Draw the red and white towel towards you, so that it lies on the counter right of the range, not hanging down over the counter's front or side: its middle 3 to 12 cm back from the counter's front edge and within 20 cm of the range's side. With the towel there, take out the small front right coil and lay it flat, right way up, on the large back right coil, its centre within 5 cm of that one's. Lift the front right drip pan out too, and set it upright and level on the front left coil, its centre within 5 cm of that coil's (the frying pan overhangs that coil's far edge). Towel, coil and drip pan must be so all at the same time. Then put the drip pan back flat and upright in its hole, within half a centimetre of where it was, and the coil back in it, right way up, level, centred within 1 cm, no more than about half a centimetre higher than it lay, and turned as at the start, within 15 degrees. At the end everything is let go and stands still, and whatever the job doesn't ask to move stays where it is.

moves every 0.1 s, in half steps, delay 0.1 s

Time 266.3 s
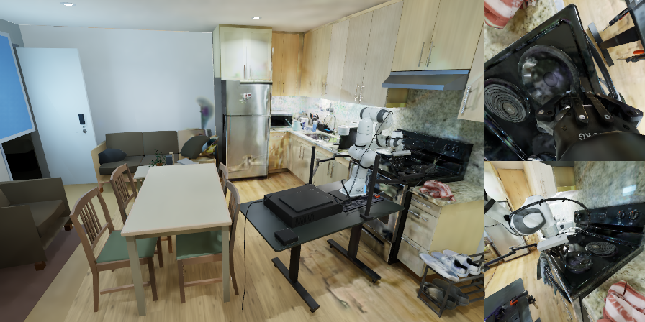C519 R857704777517599499404517521016e758575733

R503500505
hold
hold
R497500497
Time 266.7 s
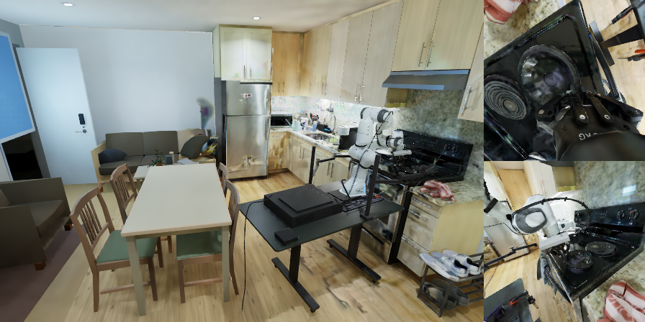C519 R858704778517599500403517520016e759575734

R497498497
R497498497
R498498499
R498498499
R498498499
R498498499
R498498499
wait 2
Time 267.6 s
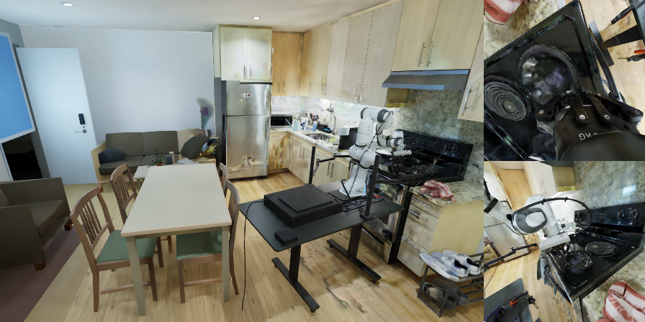C519 R858704778516599499403516520016e759575734

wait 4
R504506501502500510490
R509514502507500521490
R519518501507500519490
R531524498503500512490
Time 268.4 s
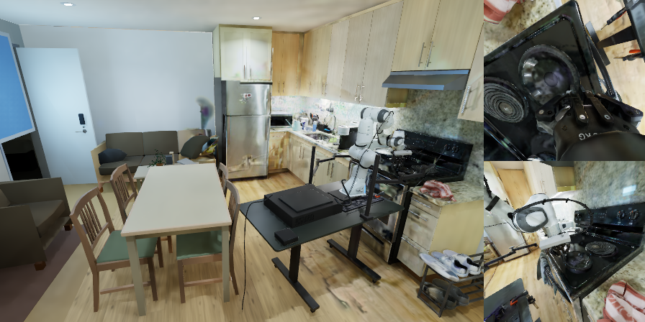C519 R857704778510600502403509521016e760576734

R530534496500500498490
R524542498498500490490
R516544498496500484490
R514542497497500480490
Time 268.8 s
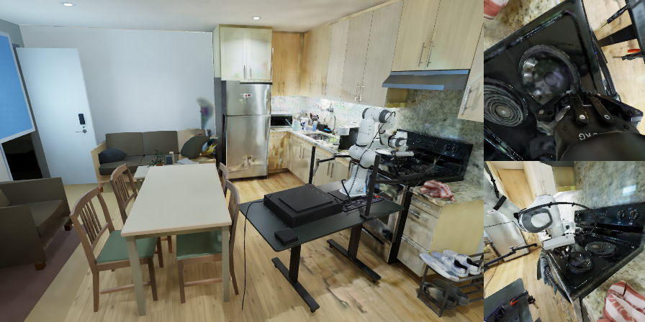C519 R860707778510599501402510520016e764576735

R507536496498502484490
R504530501500502484490
R504528501500502484490
R505526503500502484490
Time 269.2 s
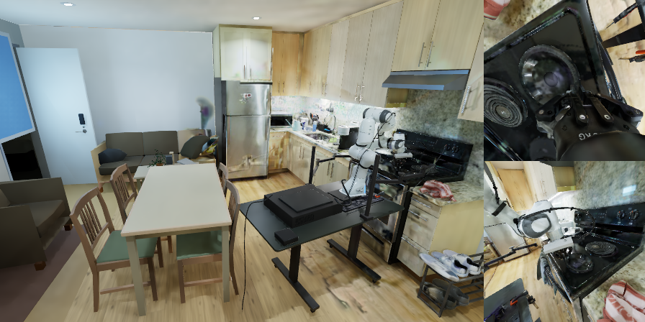C519 R859710778515599499403515519016e765577736

R505528503500502484490
R503528503500502484490
R503526503500502485490
R505520503503502489517
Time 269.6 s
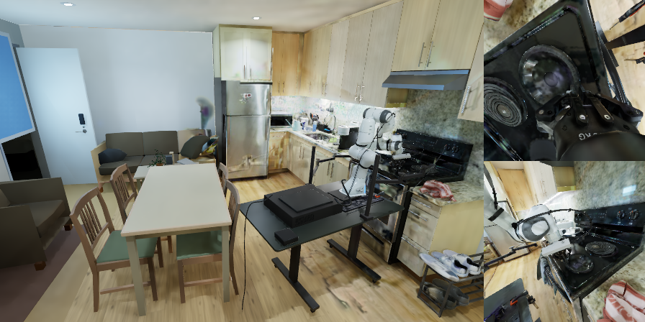C519 R859713778521598497404521519016e766577736

R505516503504502493517
R505512503505502495517
R504512501503502495509
R502514501503502495500
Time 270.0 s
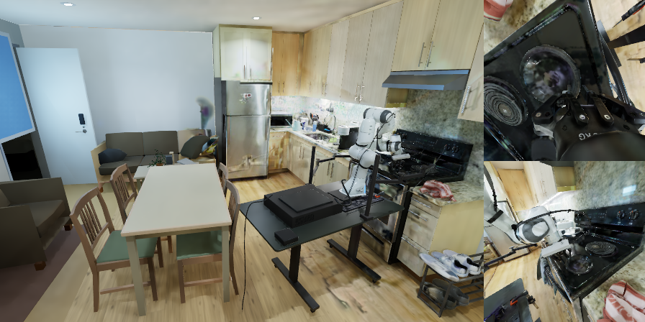C519 R860713778523597498404523519032e766577736

R500514500
R498514500
R498508500
hold
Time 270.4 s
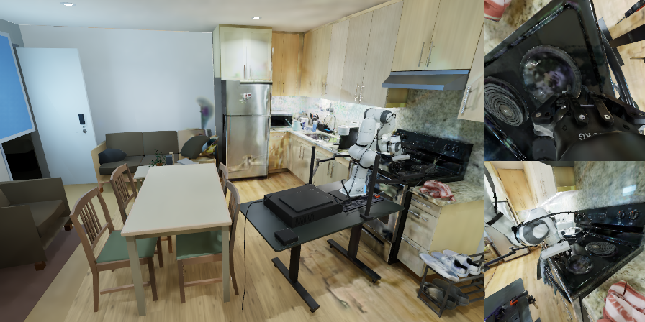C519 R860715778524597499405524520032e767577736

hold
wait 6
R503474503
R503452505
R521430517495506487500
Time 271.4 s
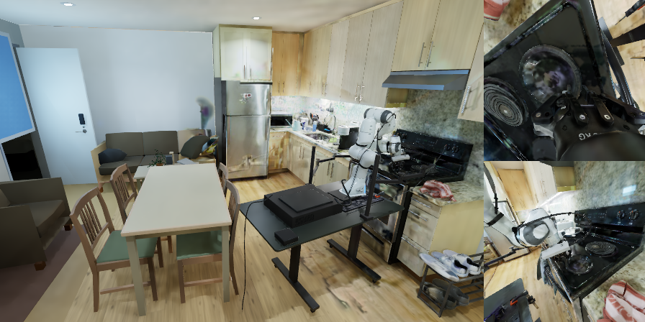C519 R860714778525597499405524520032e767577736

R532418529490510476500
R544418542485516467500
R552426549482520461500
R561444553480524462500
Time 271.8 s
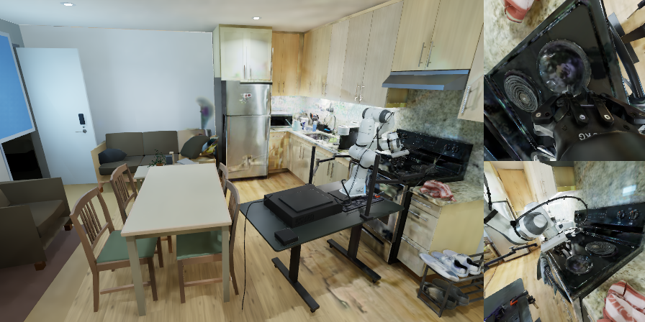C519 R867702784540592494411540523032e764576736

R570462556480526462500
R560480549485522473500
R565502554485522475500
R573514558483522475500
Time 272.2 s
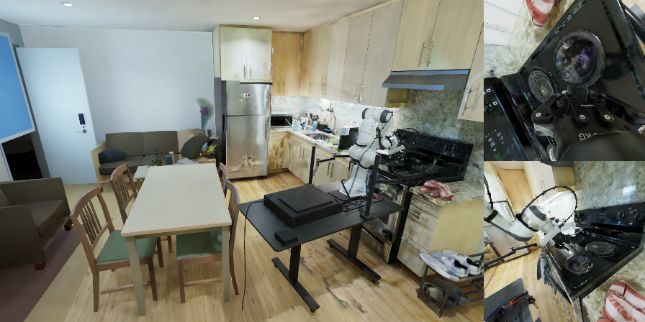C519 R874696791554582483423557529032e767578740

R570518554484520477500
R572522564484522477500
R577524567483524473500
R569522561483522475500
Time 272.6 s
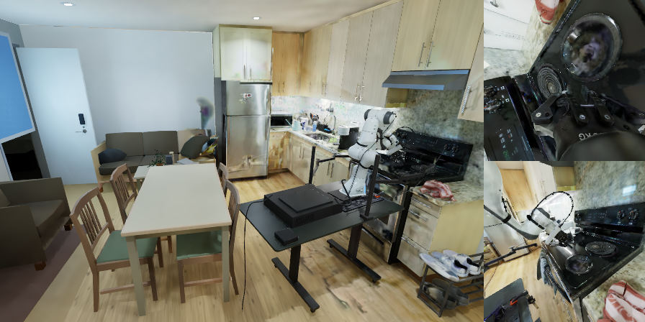C519 R884697798562573472434568531032e776582748

R573524566483522475500
R575524568483524473500
R569522561485522475500
R568528557483520475500
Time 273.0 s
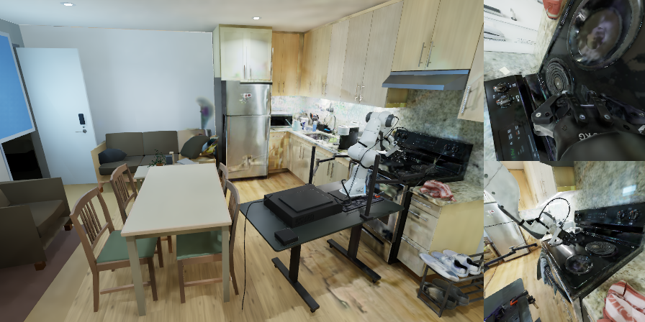C519 R893699806568562461447578533032e786590758

R566530547484520477500
R558528535485518481500
R550530518488512485500
R543530508489508488500
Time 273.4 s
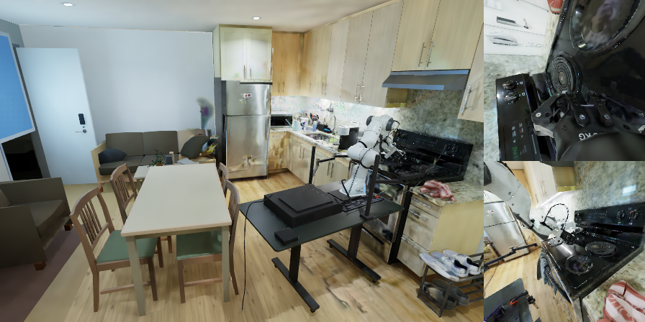C519 R900703811570553453457585532032e792599766

R535526499492504492500
R520520499493504496500
R514516498493504496500
R510516499493504496500
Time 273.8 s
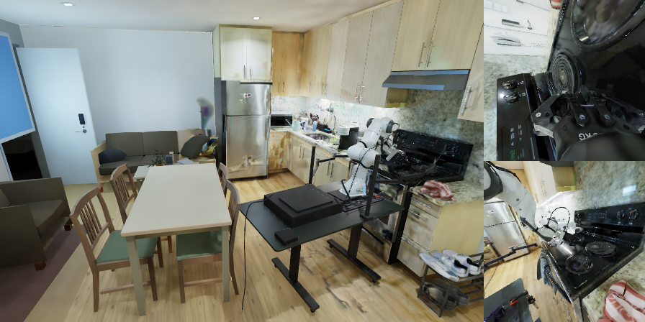C519 R905705810572550451461587531032e795603769

R510520498493504496500
R509524496493504498500
R509528494493504498500
R507528494493504498500
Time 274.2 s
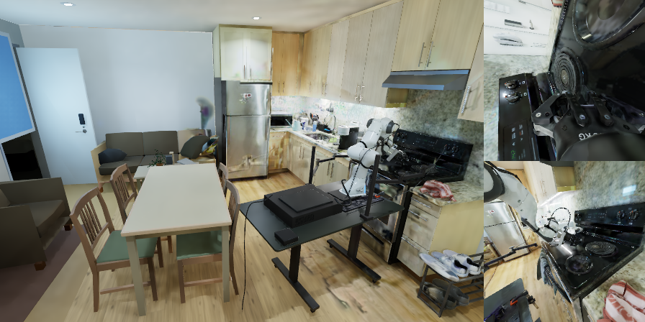C519 R907705809573548451463588530032e796604769

R503526497494502500500
R500524498494504501500
R496522499494504501500
R496522499494504501500
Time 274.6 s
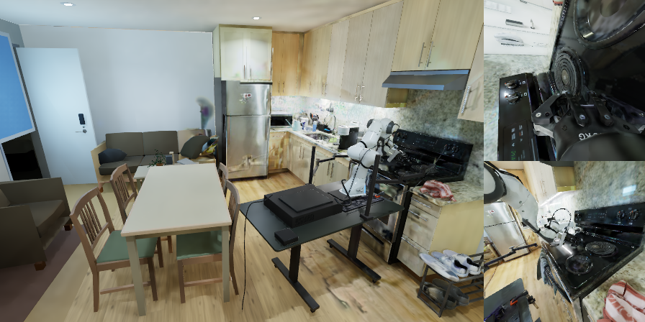C519 R908706809573546451464588529032e796605770

R496522499494504501500
R494522500494504501500
R494522501
R495518503
R495512505
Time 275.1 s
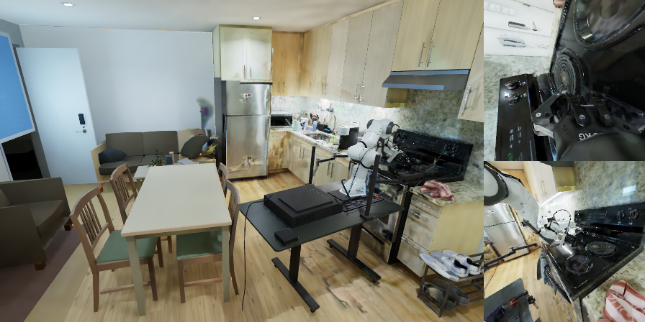C519 R908708808573545448465589527032e797606771

R496508509
R496504509
R494504510
R501506506510500514500
R509508502519500526500
R516514496520498528500
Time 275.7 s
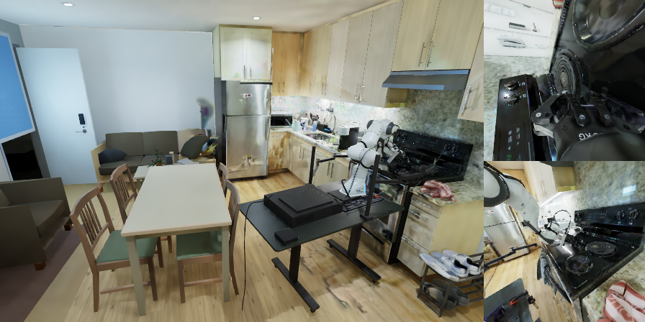C519 R908708808571547448463588529032e798607771

R522514490519496526500
R515510488514496521500
R511506485510498516500
R505504486507498513500
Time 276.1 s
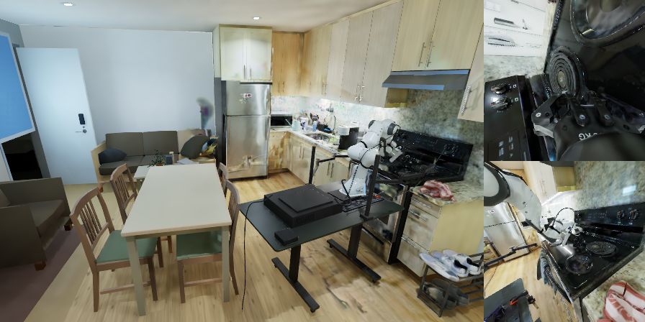C519 R912710806568554451457584534032e799607768

R504502491505498511500
R506498492504498509500
R510498491504498507500
R514498488504498507500
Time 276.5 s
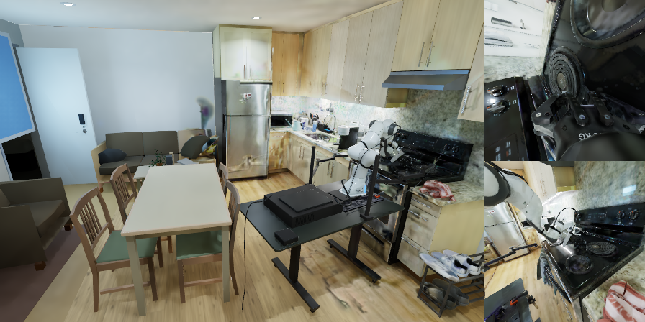C519 R913711805568555451456583534032e800607768

R514498488504498507500
R514498488504498507500
R514498488504498507500
R514498488504498507500
R514498488503498505500
R513498486503498505500
R513498486503498505500
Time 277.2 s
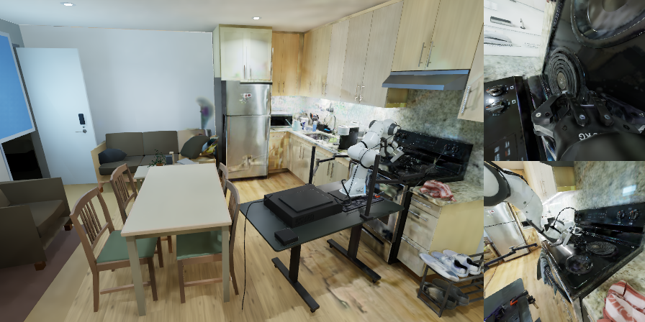C519 R913711805567556451455583533032e800607768

R513498486503498505500
R508494492502498501500
R503492495
R499490496500498498500
R500488498
R501490496499498496500
R504490493497498495500
R508490490496498491500
R512490489493500489500
R511490487496500491500
R511490487496502493500
R511490487498502492500
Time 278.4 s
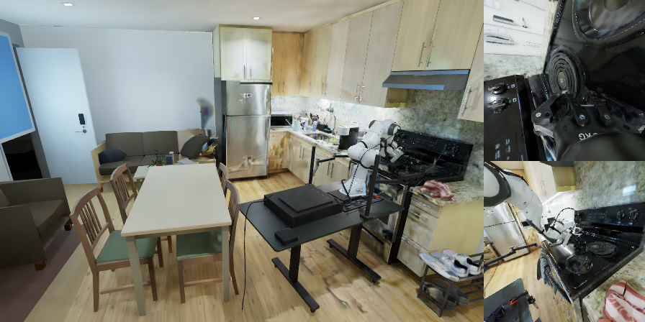C519 R913711805569554451456584532032e800607768

R511490487498502492500
R511490487498502492500
R511490487496500493500
R511490487496500493500
R511490487497500495500
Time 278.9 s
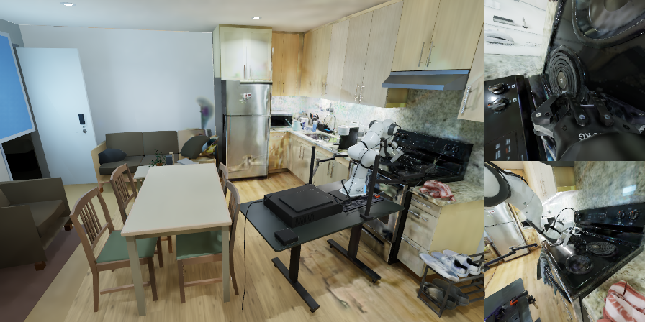C519 R913711805569554451457584531032e800607768

R511490487499502494500
R511490487499502494500
R506490490499502494500
R500488494496502493500
R497486497496502493500
R491486498496502493500
R491486498498502492500
R492486500499500494500
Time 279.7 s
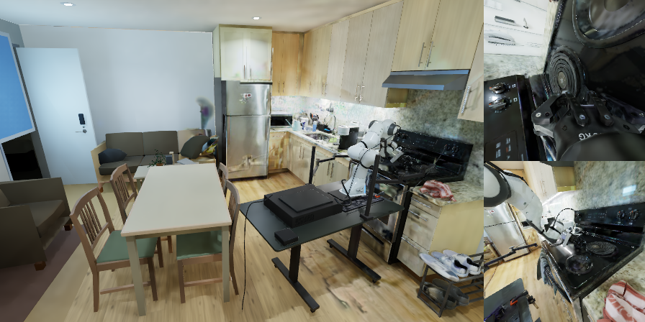C519 R913711805569553451457585531032e800608768

R494486500499500494500
R494486500499500494500
R494486500499500494500
R494486500499500494500
R493486498
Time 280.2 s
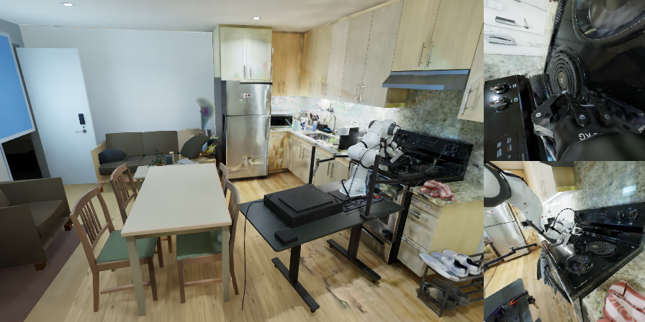C519 R913711806570552451458585531032e800608769

R493486498
R495488495
R495490495
R497490495
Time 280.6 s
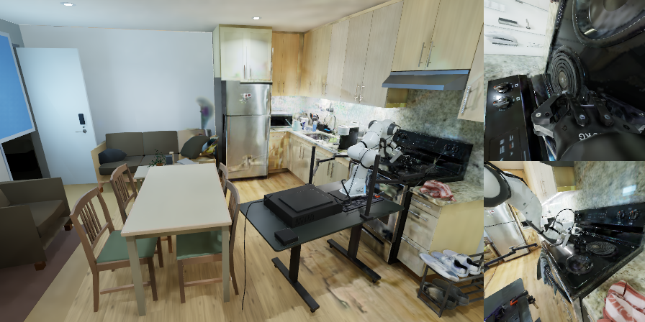C519 R912710806570551450460586530032e799607769

R497492497
R497494497
R498496499
hold
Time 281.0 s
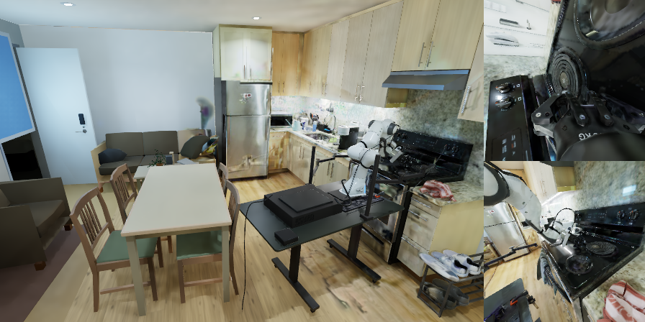C519 R912709805571550450460586530032e799607769

hold
hold
R500504502
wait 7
R504506501
R506508500
R512510497
R515512494
R518512491
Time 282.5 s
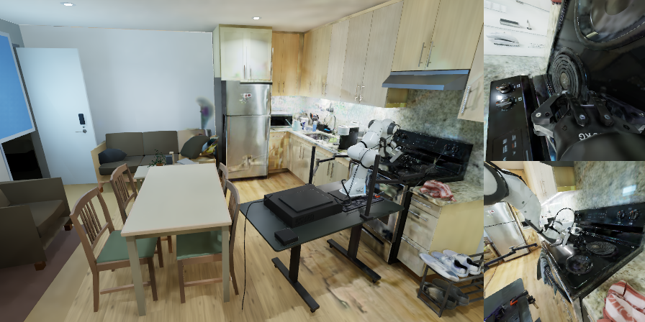C519 R912709805570550450460586530032e799606768

R521512493
R519512495
R518510499
R517510502
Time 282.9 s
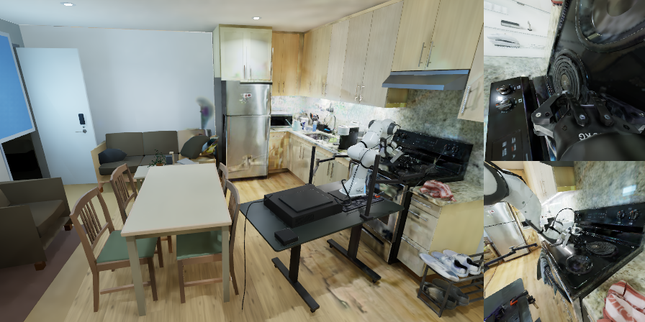C519 R912709803570550449460587530032e799607768

R517510504
R517510504
R517510504
R516510504
R511508503
R507504504
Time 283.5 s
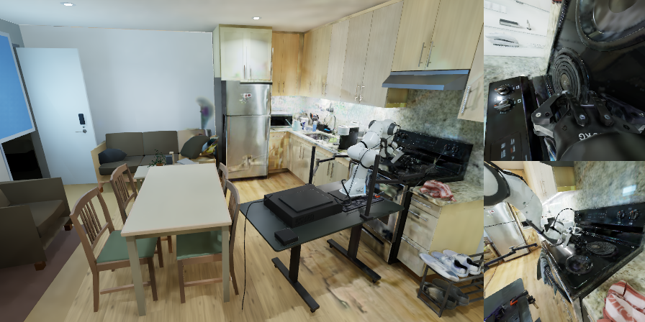C519 R914710803570550450460586531032e800607768

R501502504
R499502504
hold
hold
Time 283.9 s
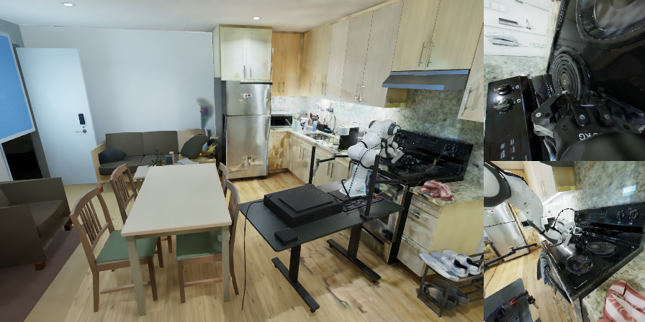C519 R915710803571550450460586531032e800608768

hold
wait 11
R498490499495502495500
R498478500492502492500
R498464500488502485500
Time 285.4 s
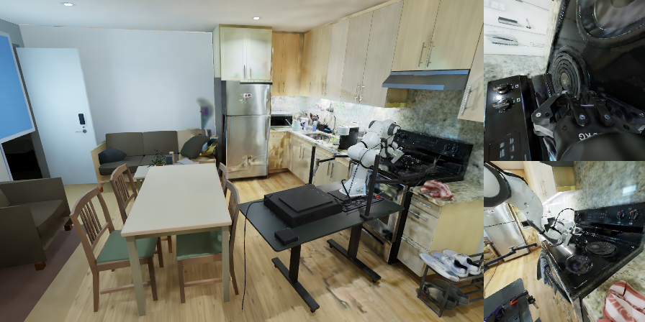C519 R914710804571550450460586530032e800608769

R501450496484502477500
R506442492480502470490
R507438488479504466490
R507450488482504470470
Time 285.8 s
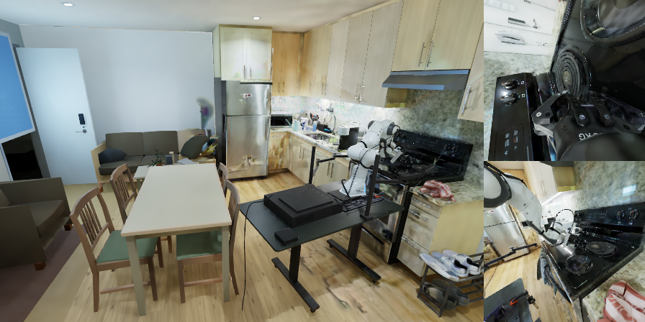C519 R914707805575541448466591523021e799609771

R505462488487504474479
R506466490491504480480
R510464489494504483489
R510444489496504484493
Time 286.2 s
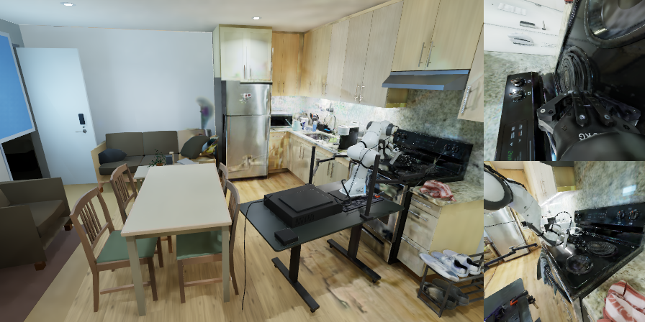C519 R913707805577535446470594519008e798610773

R509422487497504486493
R484414471497496486493
R460410455497488488493
R455420454498488490493
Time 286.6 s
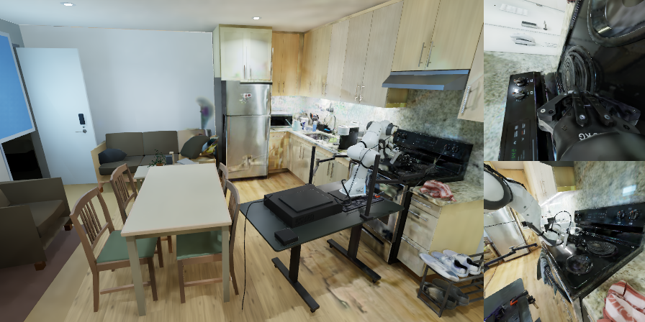C519 R914703805578533447472594518007e797608772

R435432440500484492493
R423442433502482493493
R420450430502480493494
R413452425502478493494
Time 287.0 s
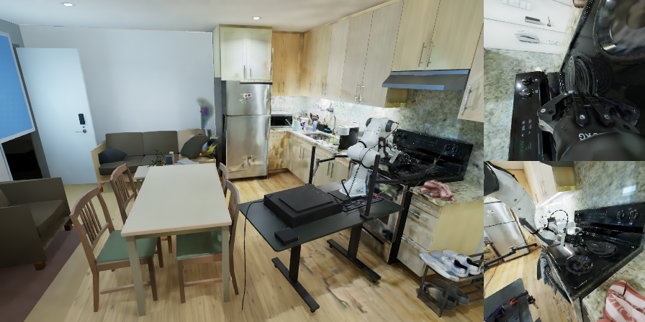C519 R907700801582532452471595515006e792600768

R408450422502476493494
R413450425505478495494
R410448424505478495494
R408446422505478495494
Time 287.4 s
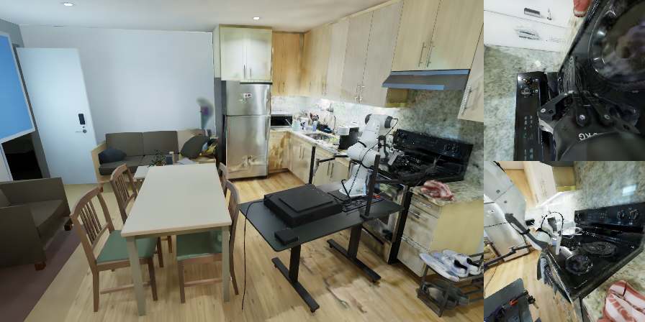C519 R895700792587533462469594511006e784590760

R415448427505478495494
R413448425507478494494
R413448425507478494494
R418448428507480494494
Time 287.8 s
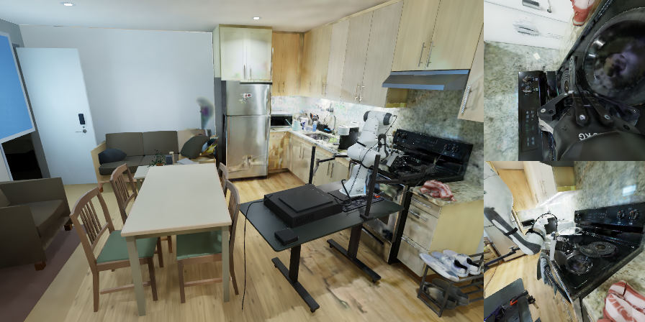C519 R884699785590533472467594507006e776583752

R417454433507480494494
R421460440507482494494
R429464448509484494494
R441472461509490494494
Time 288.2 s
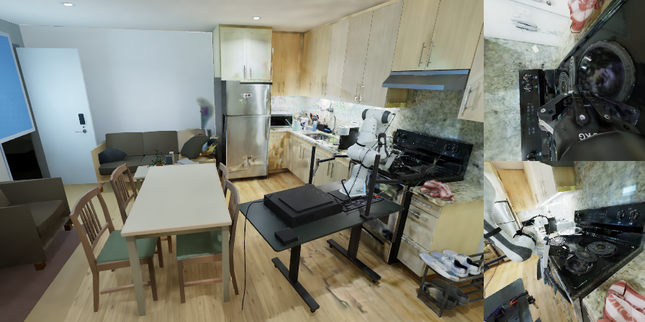C519 R873700778592535481465594504006e769579745

R454476475509496494494
R465478484507498494494
R473478492506498492494
R476478496506498492494
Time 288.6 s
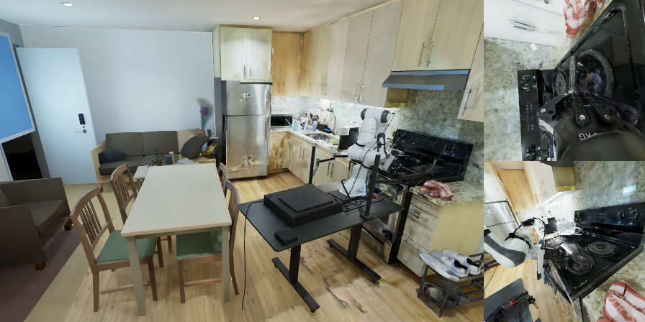C519 R868701776592536483464593504006e766578743

R480478493506498492494
R480482493506500492494
R482488492506500492494
R483492492506500490494
